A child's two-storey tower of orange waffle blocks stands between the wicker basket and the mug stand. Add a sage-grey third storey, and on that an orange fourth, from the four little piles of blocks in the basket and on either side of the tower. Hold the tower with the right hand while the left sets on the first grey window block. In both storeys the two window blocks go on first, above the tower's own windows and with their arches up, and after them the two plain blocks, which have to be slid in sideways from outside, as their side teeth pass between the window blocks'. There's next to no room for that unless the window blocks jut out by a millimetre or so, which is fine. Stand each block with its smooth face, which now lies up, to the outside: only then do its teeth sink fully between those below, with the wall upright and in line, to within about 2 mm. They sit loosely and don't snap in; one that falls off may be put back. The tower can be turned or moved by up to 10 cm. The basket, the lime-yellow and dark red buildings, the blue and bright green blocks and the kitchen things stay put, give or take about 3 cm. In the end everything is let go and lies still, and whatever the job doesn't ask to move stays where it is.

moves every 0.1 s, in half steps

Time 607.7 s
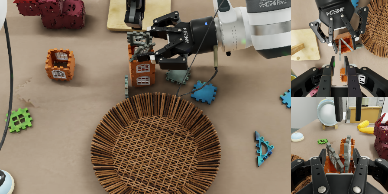C560 R490686394402517491491500600054e589604310 L492671397499600506485506401024e421592298

L501524498
L501520498
L500518500
L500518500
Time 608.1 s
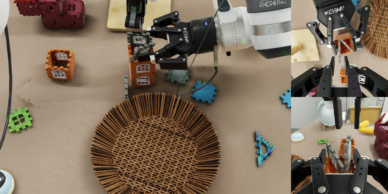C560 R490686394402517491491500600054e589604310 L492673397499600507485507401024e421592298

L500514500
L500512500
L500508500
L500506500
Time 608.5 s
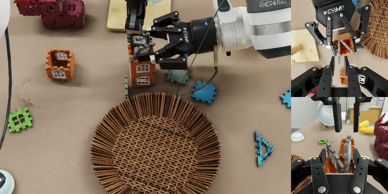C560 R490686394402517491491500600054e589604310 L492674397499600507485507401024e421592298

L499506502
L499504502
hold
L497500497
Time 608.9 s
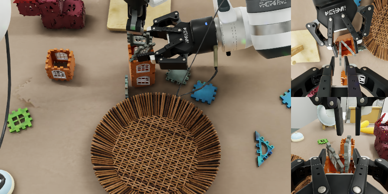C560 R490686394402517491491500600054e589604310 L492676398500600509485508401024e421592297

L495496496
L495494496
L497496497
hold
